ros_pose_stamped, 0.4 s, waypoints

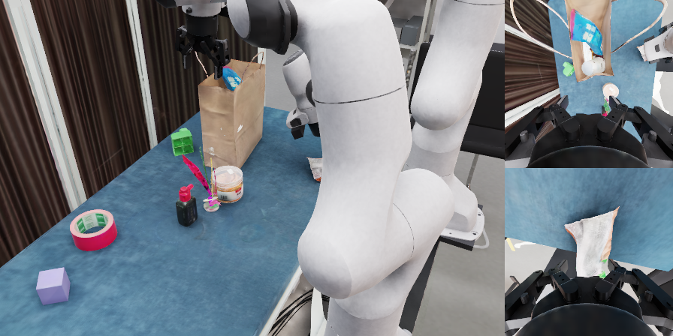R 237 -302 50, -41 -13 -90, 33 -94 -2, 85. L 563 -135 320, 11 -4 -99, -99 1 -11, 85. Camera -86 735 764, 42 -71 -57, -87 -49 -2
right_pose: {position: {x: 0.2371, y: -0.3023, z: 0.0500}, orientation: {x: 0.961, y: 0.167, z: -0.217, w: 0.029}}
right_gripper: {position: 0.0849}
left_pose: {position: {x: 0.5635, y: -0.1348, z: 0.3195}, orientation: {x: -0.701, y: 0.711, z: -0.055, w: 0.025}}
left_gripper: {position: 0.0849}

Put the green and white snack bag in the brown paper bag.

right_pose: {position: {x: 0.2382, y: -0.3052, z: 0.0182}, orientation: {x: 0.963, y: 0.160, z: -0.215, w: 0.035}}
right_gripper: {position: 0.0850}
left_pose: {position: {x: 0.5276, y: -0.0715, z: 0.2876}, orientation: {x: -0.830, y: 0.557, z: -0.033, w: 0.015}}
left_gripper: {position: 0.0850}
